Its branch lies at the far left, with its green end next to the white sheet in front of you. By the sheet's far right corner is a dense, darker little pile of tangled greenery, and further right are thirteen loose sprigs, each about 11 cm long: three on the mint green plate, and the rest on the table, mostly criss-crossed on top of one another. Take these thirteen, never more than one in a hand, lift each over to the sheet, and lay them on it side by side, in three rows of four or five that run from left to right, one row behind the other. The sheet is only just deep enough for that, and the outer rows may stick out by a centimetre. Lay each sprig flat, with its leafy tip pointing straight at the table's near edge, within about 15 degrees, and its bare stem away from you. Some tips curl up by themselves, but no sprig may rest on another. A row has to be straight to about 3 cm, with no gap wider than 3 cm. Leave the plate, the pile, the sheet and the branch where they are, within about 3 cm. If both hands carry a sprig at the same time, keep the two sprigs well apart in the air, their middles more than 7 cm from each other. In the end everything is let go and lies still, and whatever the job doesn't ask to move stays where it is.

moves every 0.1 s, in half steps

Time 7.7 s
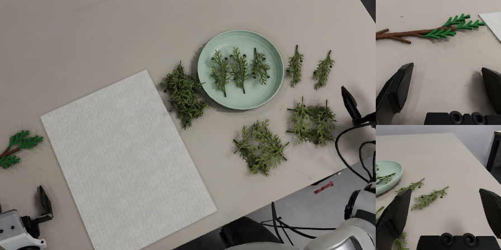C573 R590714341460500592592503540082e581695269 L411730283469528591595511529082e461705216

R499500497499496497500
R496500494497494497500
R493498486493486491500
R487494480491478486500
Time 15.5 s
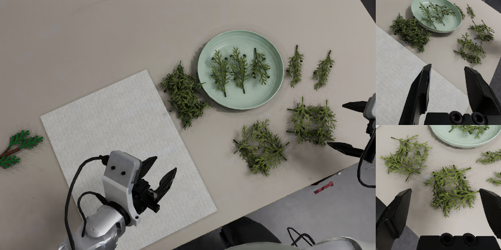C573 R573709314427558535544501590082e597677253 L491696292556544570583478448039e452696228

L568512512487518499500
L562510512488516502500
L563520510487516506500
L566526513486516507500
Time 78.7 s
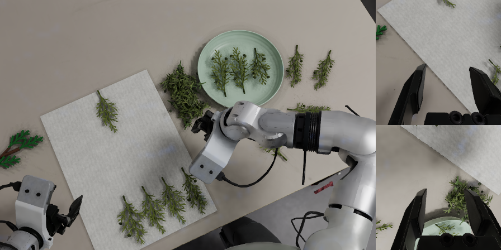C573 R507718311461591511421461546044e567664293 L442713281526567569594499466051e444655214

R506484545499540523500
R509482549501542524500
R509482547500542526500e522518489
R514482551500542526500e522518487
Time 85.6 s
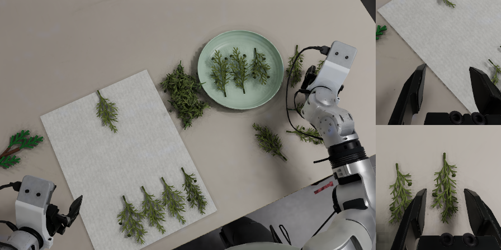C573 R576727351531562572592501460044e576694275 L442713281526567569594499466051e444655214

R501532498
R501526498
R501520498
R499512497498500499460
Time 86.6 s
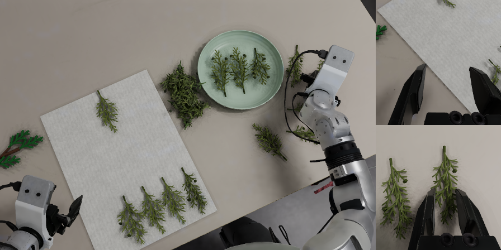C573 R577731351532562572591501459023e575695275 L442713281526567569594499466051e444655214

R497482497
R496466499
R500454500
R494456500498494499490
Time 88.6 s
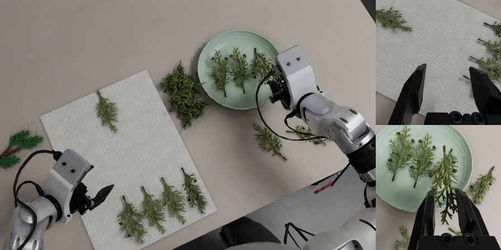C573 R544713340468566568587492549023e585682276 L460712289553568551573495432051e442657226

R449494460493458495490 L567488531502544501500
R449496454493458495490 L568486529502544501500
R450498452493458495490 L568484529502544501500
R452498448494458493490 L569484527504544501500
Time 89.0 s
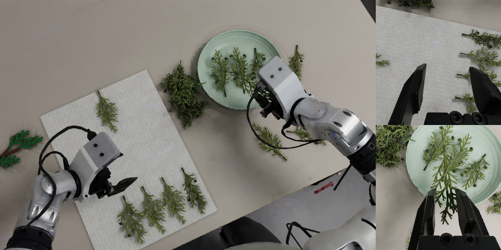C573 R535712332453569555571493570023e586678277 L473711294565568534551494414051e444658237

R453498449494458493490 L573484527504544501500
R455500445491458494490 L576482526506544502500
R458500444491458494490 L574480525506542502500e525514555
R461502441491458494490 L571480522506540502500e527514552
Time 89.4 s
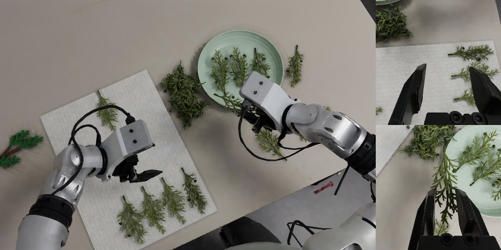C573 R526711322442572538550494587023e585676278 L487710297572567516526495403051e448660247

R462502440493458495490 L565482520506536502500
R464502438493458495490 L556482520506530502500
R465502441493460495490 L548482519506526502500
R479502461495474496490 L529484514506516500500
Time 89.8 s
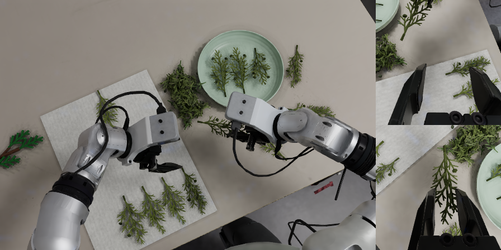C573 R520711312436575520526497596023e584674280 L497708299574568503508496400051e453662255

R484504465495478496490 L522484511506512500500
R483504467494480498490 L519486507506510500500
R483502472496480499490 L519488507506510502500
R486502475496484499490 L516488509506508502500
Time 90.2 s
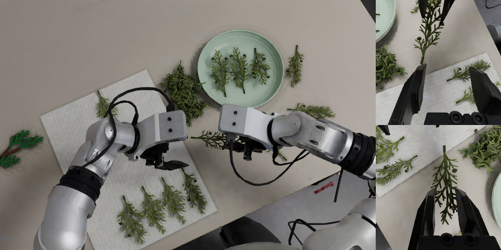C573 R517711306436576511515499599023e583674281 L500708300574568500503497400051e454662257

R487502478498486499490 L510488506504506501500
R488500480498488499490 L508488507
R491500486498490499490 L507488505
R492500488498490499490 L506490507
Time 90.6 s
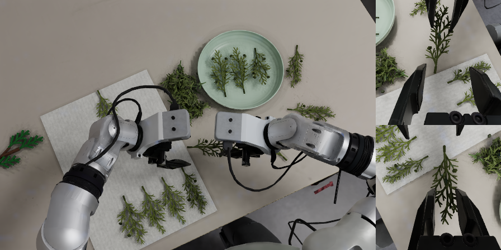C573 R515711302435576504506500600023e583674282 L501708300573568499501497400051e455662258

R492502488498492499490 L504490506
R492500488498492499490 L502490505
R493500491498494499490 L503490503
R496500494498494499490 L503490503
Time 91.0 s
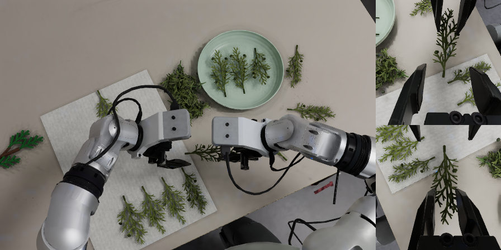C573 R514711300436577500501501600023e582674282 L501708300573568499501497400051e455662258

R496502499 L503490503
L502490505
R497498503 L502490505
R499498504 L502490505
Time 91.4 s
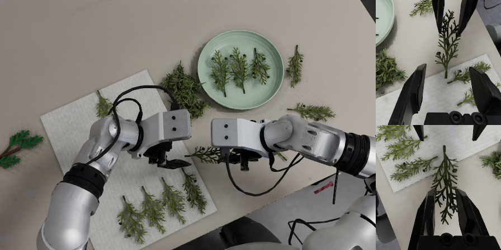C573 R514712299436577499500501600023e582674283 L501708300573568499500497400051e455662258

R499498504 L502490505
R498498506 L502490505
R498498506 L502490505
R499498504 L502490505
R499498504 L501492503
R498498506 L501496503
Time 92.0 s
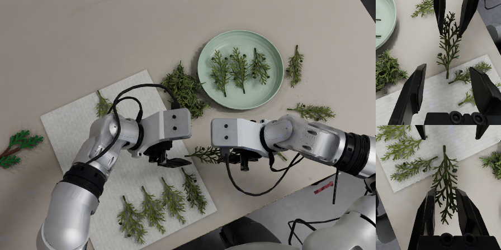C573 R514712299436577499499501600023e582674283 L501707300573568499500499400051e456662258

R498498506
R499498504
R499498504
R499500504
R498498506
R499498504
R499500504
R499500504
R499500504
R499500504
R499500504
R499500504
R499500504
R500500504
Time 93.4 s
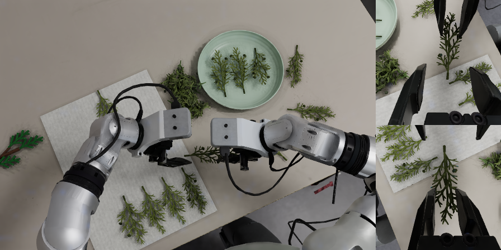C573 R514712300436577499500501600023e582674283 L501706301573568499500499400051e456661258

hold
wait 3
L505508498
L510516497
L515524495501500503500
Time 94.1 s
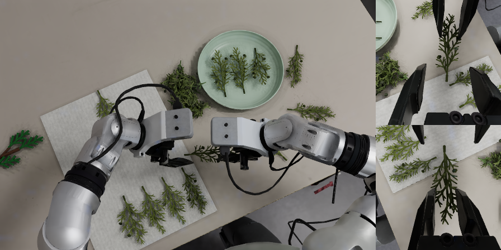C573 R514712300436577499500501600023e582674283 L503707301573568500500499400051e456662259

L516532493
L517534494
L519534495
L517528496
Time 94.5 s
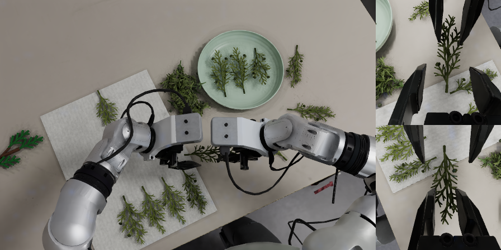C573 R514712300436577499500501600023e582674283 L506711300573568500500500400051e457664260

L514526497
L508522497
L506518496
L499512497499498504460
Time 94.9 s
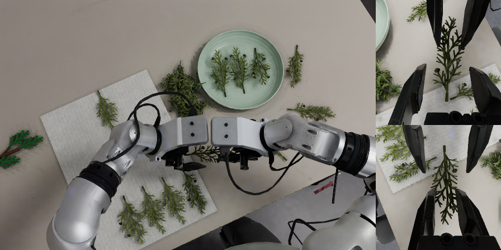C573 R514712300436577499500501600023e582674283 L508713300573568500500500400045e458665260

L499510497499500504460
L497510497497500503461
L497508497499500502472
L497508497499500502472
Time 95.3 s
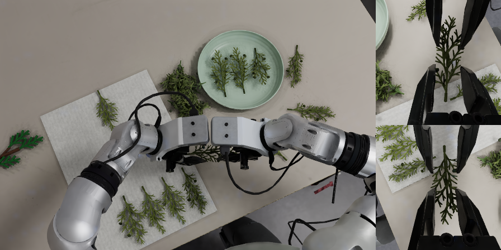C573 R514712300436577499500501600023e582674283 L509714300573569500500500400029e458665261

L497508497499500502472
R498498499500500500523 L496508499
R498498499500500500523 L497508497
R498500499500500500518 L497508497
L497508497
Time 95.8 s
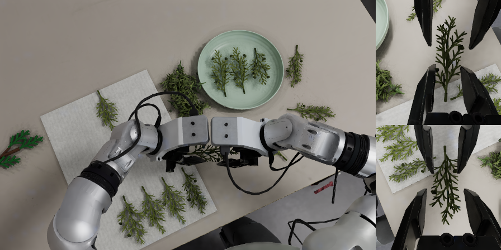C573 R514712300436577499500501600044e582674283 L509714300573569500500500400029e458665261

L497506497
L497506497
L497508497
R506492500 L497508497
R513484501 L497508497
R519476501 L486508497
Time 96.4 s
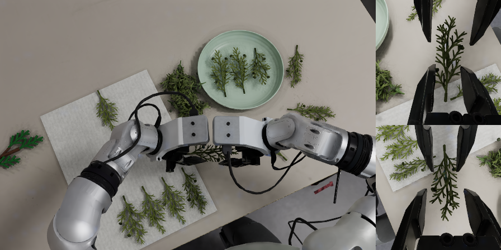C573 R515710300436577500501501600044e583672282 L508714300573569500500500400029e458665260

R522472500 L478512496
R523476501499504502500 L465510495500502504490
R525484503499508502500 L458510492502506505490
R526504510499520502500 L453508483507516509490
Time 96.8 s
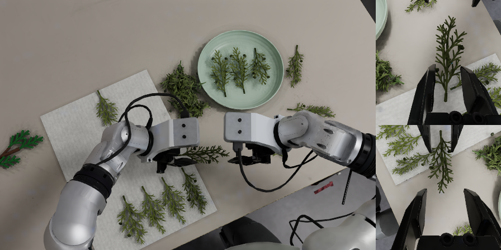C573 R520707301436577502504501600044e586669279 L503715299571570499497501400029e457665259

R528516517501528503500 L452506474510524513490
R534526522501538503500 L444504467515532517490
R540528529501542503500 L440504461516536519490
R543528528503544503500 L440502457516540519490
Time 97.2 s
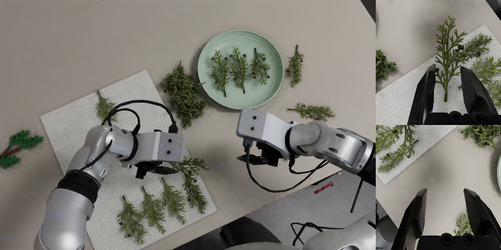C573 R526713304438577515526503596044e590669274 L494715294564576493479509403029e453664256

R546528529504546501500 L439500454516542519490
R551526524504546501500 L438498451514544519490
R549522522502544501500 L434498450514542519490
R548518519503542499500 L435496448513544516490
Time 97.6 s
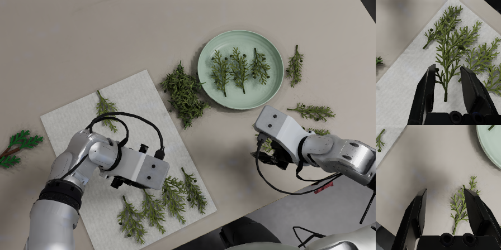C573 R536719307445577531552503585044e594669267 L483714286554583486455514412029e450662252

R545514518503538499500 L433496446511544515490
R542514513503532499500 L436496444509546514490
R537512510503528499500 L434496444507544514490
R529508507503522499500 L436502444506544513490
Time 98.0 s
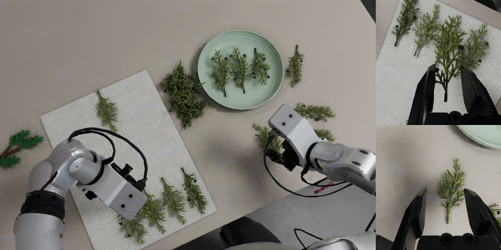C573 R543722309453578542568502574044e596668263 L472713277542588478432514428029e447661248

R524506505501518498500 L437506447502544512490
R516504502501510498500 L458508464499530508490
R510502502501506498500 L464514471497524507490
R511504500499506497500 L466522471494522509490
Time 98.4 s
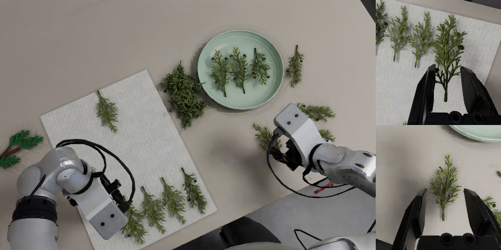C573 R545722309455577545572501569044e596668262 L465714272534590473420512441029e447661246

R509504499 L469522475493520508490e507500514
R508504497 L476522480493516508490e510498519
R505504498e502506494 L478522480491512507490
R505504498e502506494 L478524478491510507490
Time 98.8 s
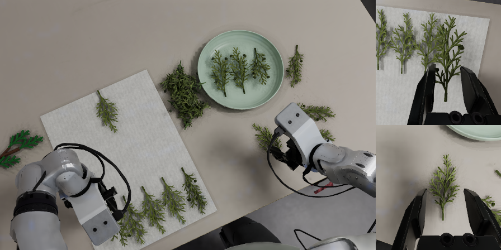C573 R545722309456577545573502568044e596668262 L461717269526591466413507452029e448662249

R505504498 L483520484493508506490
R505502498 L484518485493506506490
R505504498 L488518487493506506490e509502514
R505504498 L487518489493508506490e510500517
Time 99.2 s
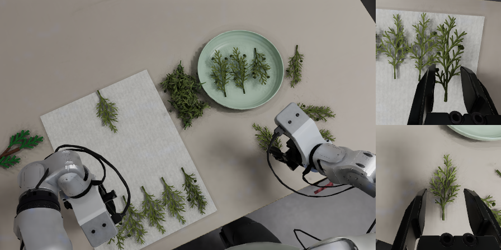C573 R545722309456577545573502568044e596669262 L460720268522590463410504456029e449663251

R505506498 L485514488493506506490
R505506498 L486512486492502503490
R506506496 L490510487494502504490
R506506496 L494508489495500502490
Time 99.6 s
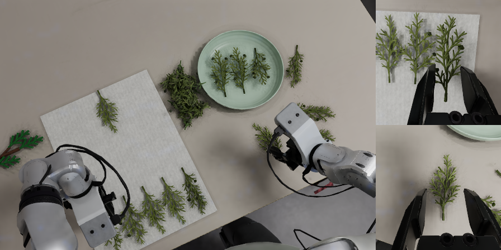C573 R545722309456577545573502568044e596669262 L459721267520590461409502459029e450664252

R506504496 L493506491
R505504498 L495506491
R505504498 L495506491
R505504498 L495504491
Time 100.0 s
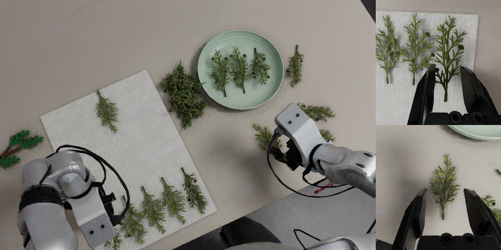C573 R545722309456578545573502568044e596669262 L458722267520590461409502459029e450664252

R505504498 L494504493
R505504498 L496504494
R505504498 L496504494
R503502499 L497504492
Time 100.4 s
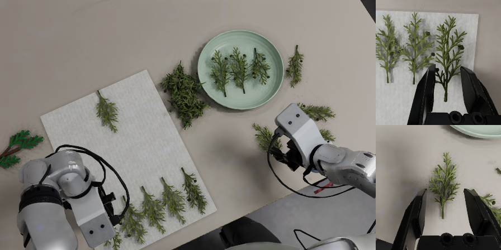C573 R546723309457578545573502568044e596668262 L458722267520590461409502459029e450664252

L497504492
L497504492
L497504492
L497504492
L495504491
L495504491
L496504494
L496504494
L496504494
L498504495
L498502495
L496502494
L496502494
L495502496
L495502496
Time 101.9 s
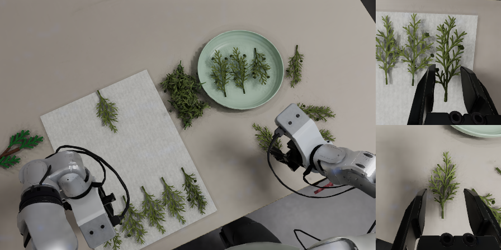C573 R546723309457578545573501568044e596668262 L458722266520590460409502458029e450664252

L497502497
L498502495
L498502495
R500508500 L495512491
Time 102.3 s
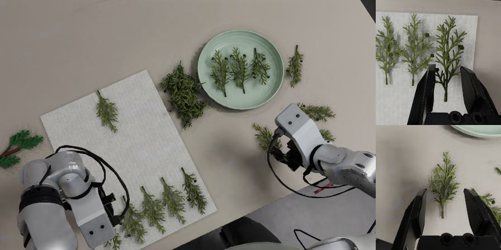C573 R546723309457578545573501568044e596669262 L458722266520590460409502459029e450664252

R501516503 L488520487
R501526503 L489528489
R503530503500498500500 L491528494
R502532501 L494526498
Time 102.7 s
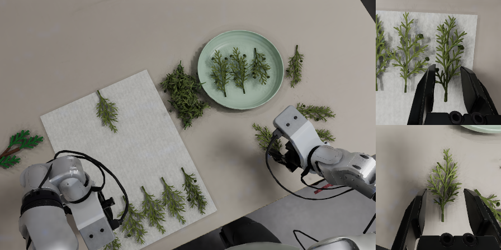C573 R546727309457578545573501568044e596672262 L457726265520589460409501458029e450668252

R502530501 L496526499
R502526501 L496520499
R500524500 L496514499
R499518502 L494510498499498504514
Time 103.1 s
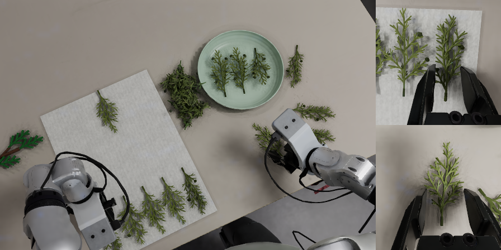C573 R546731309457578545573501569044e595675262 L457729265520590460409502459029e451670252

R499512502 L495506496499498504511
R500506500502500501460 L497492497499498502508
R498502499502500501460 L498478495
R496488499501500503470 L498464495
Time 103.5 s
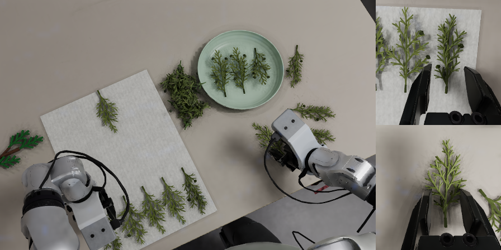C573 R546732310457578545573500569031e595676262 L457727266519590461409502459038e450668252

R497478497499500502470 L499458493
R498462499499500502470 L505462493496494500500
R498454499 L508466497496490499500
R493454497499498502490 L520482504498480495514
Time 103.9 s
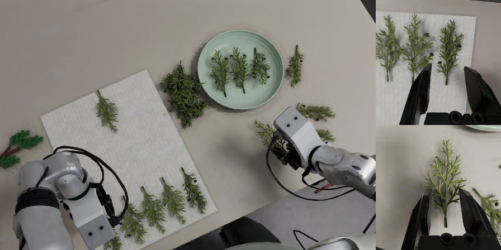C573 R546727309457578545572500569031e596672262 L458720266520590462410502457038e450662251

R486456499500494504490 L531494514499472493514
R473470498500482506490 L541502523499464491509
R467484496500474506490 L546500531502458490500
R459492495500464504490 L549498533500456489500
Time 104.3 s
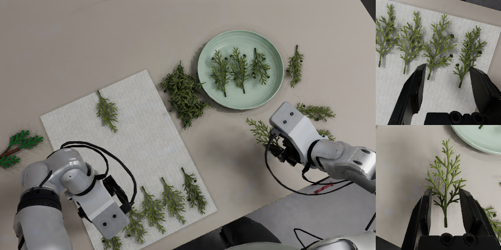C573 R541720309449576540563501577031e595668264 L465719271533589468421507439051e449660251

R459498490499460502490 L549498533500454489500
R456498487499456502490 L549496534499454487500
R457500485497456501490 L547494534497454486500
R459498484498456499490 L546492536495456485500
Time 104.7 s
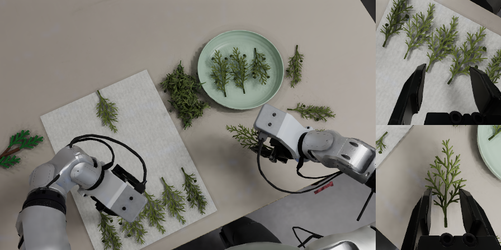C573 R532718308438574526540502592031e593671269 L474718277546586478440512421051e449659250

R458496486498458499490 L546490536495456485500
R460496482497458497490 L546488536495456485500
R457494483497456497490 L547486534493456484500
R460494482499456497490 L544484535491456484500
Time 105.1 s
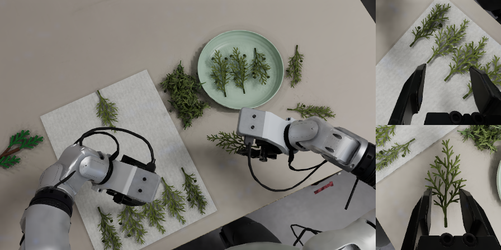C573 R524716305434574508514501599031e588673275 L482716283558581488463513408051e450657250

R462494483499458497490 L542482534491456484500
R464492483500460496490 L542480536491456484500
R465490486500462496490 L544478535490456483500
R471492486500468496490 L541478533490456483500
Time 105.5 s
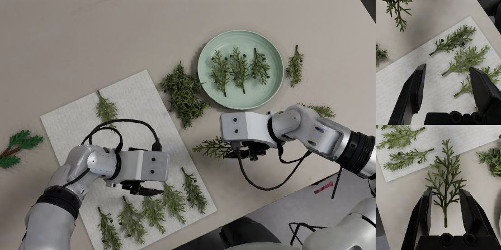C573 R517714302435576493489501599031e583674281 L489713289566575500489510401051e450655250

R477494489500474496490 L541478533490460483500
R485496494500484496490 L528484522492474488500
R486496497501488498490 L524484520493476491500
R488496497501490498490 L524484520495478491500
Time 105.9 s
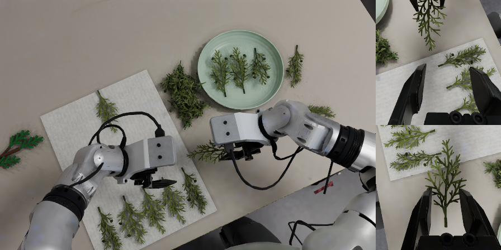C573 R514713301438577486479501598031e580674284 L494710293571570509507506400051e451654251

R488494497500490500490 L523486518495480491500
R492494499500494500490 L520488514495484491500
R494494500 L516488513497486492500
R492494499502496501490 L516486513498486495500
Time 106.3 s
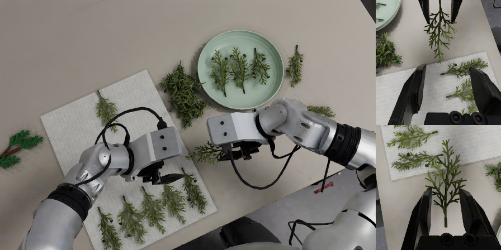C573 R514713301439578484477502597031e579674285 L497708295572568513516502401051e451653251

R492494499 L512490509498490495500
R494496500 L512490509497490497500
R494496500 L513490510498490495500
R494494500 L510494506497492497500
